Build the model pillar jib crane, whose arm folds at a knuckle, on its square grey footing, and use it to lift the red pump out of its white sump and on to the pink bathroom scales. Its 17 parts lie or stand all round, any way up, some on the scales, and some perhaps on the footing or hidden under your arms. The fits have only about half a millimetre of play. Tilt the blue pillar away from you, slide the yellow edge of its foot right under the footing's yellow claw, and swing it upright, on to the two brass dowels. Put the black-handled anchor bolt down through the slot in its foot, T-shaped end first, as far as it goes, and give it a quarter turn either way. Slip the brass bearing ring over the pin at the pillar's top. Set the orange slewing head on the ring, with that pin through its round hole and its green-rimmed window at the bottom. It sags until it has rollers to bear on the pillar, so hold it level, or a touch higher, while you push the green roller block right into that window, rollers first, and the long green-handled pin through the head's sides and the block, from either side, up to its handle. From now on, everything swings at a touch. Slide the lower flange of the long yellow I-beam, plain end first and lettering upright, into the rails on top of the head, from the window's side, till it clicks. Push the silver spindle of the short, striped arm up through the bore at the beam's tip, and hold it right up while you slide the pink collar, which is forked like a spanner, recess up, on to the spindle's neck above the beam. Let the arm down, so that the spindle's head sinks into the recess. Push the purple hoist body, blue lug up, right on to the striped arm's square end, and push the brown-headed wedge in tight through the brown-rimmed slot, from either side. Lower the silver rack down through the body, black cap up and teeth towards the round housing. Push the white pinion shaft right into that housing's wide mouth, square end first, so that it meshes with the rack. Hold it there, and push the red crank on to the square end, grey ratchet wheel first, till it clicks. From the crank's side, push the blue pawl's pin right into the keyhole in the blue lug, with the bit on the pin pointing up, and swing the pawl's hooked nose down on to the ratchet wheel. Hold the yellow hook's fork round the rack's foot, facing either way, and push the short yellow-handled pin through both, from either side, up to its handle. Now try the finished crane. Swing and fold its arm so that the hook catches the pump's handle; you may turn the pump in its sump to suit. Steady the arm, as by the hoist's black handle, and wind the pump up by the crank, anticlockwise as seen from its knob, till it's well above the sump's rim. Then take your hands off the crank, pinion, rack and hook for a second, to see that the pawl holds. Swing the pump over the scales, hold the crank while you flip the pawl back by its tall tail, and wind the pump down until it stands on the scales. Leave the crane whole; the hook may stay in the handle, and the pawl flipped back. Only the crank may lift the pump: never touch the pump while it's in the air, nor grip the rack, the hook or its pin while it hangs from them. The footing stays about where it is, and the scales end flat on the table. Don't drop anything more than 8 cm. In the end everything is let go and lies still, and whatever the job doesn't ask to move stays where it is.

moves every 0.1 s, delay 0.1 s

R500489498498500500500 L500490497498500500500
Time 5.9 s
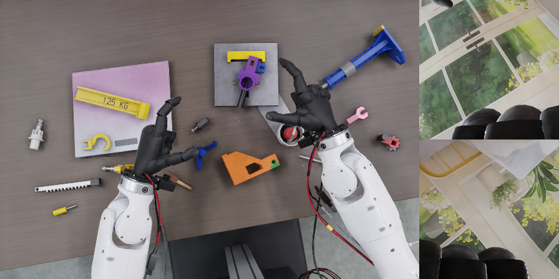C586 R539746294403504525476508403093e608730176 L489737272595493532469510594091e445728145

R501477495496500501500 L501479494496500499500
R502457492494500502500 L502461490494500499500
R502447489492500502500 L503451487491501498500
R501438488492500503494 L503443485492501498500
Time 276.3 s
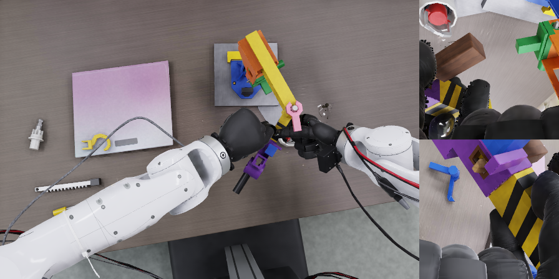C586 R537736269406500534499400497023e641669211 L523730266529595489552494585033e422667205

L501473502493497494492
L499495505488496490492
L495510508485495489488
L495511508485495489492
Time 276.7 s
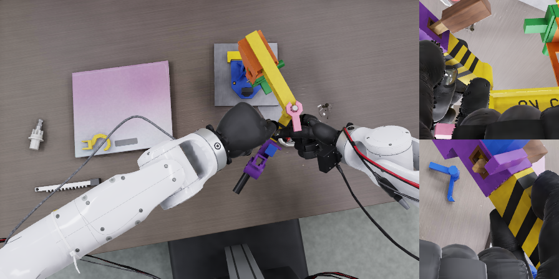C586 R537736269406500534499400497023e641669211 L523722266539589478548501588025e420665204

L495510509485495489489
L496510508485495489492
L496510508485494489489
L497511508484495489492
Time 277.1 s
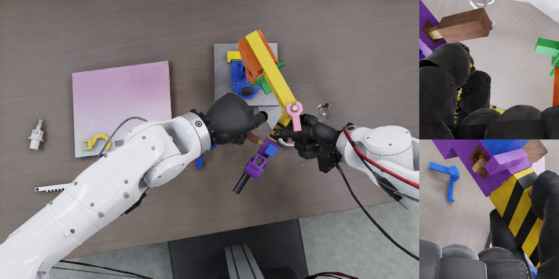C586 R537736269406500534499400497023e641669211 L522726269555575463543513589004e421670204

L496511508484495490500
L496512508485495490500
L496511507485495489500
L496512506485495490500
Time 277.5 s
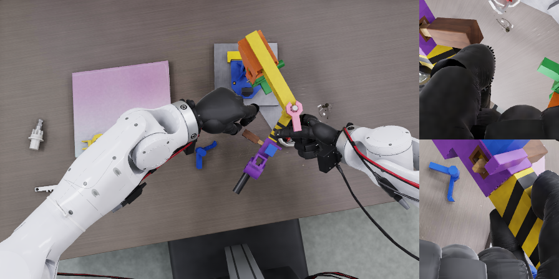C586 R537736269406500534499400497023e641669211 L520730272569554452540527588000e423675205

L497508505491497494500
L498506504493498495500
L499505504491497494500
L498508504490497494500
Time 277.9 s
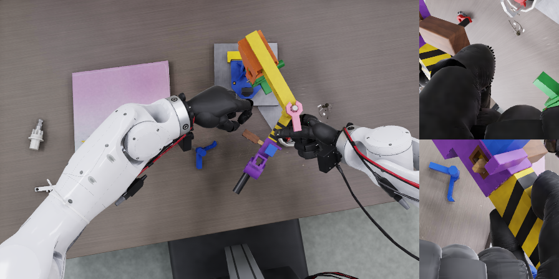C586 R537736269406500534499400497023e641669211 L519733274576539448539536585000e425680206

L499505502494498496500
L502504500496498496500
L505503499494498495500
L505504498494499496500
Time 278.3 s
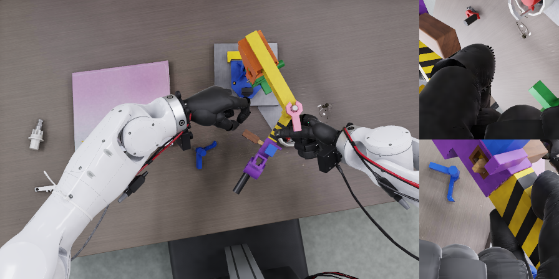C586 R537736269406500534499400497023e641669211 L519735274580529448539542582000e427682206

L503502499497500498500
hold
hold
hold
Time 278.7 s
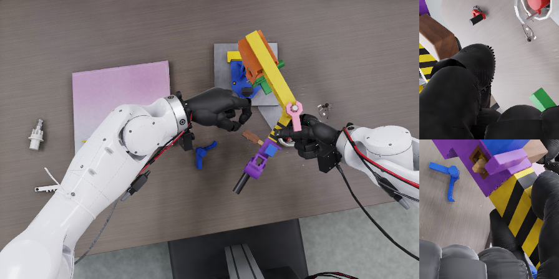C586 R537736269406500534499400497023e641669211 L520735274581524447539544581000e428684206

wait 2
L503500499
L506500497
L507500497501500501500
L507499496
L506498497
L503498498
